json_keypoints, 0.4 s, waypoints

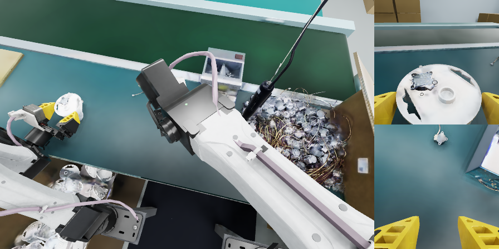R 285 74 163, 39 19 -90, 44 -90 0, 40. L 281 482 59, 98 -19 -7, -18 -98 3, 86. Camera 91 1 596, 40 10 -91, 23 -97 -1
{"right": {"points": [238.3, 50.8, 271.2, 272.4, 100.6, 163.3, 298.5, 46.7, 163.2]}, "left": {"points": [163.9, 503.9, 67.8, 271.7, 429.5, 60.8, 291.2, 533.6, 57.3]}}

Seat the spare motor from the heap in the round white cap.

{"right": {"points": [238.3, 50.7, 271.2, 272.4, 100.7, 163.3, 298.5, 46.7, 163.3]}, "left": {"points": [164.4, 502.6, 69.0, 271.8, 424.7, 61.8, 292.3, 536.8, 58.6]}}
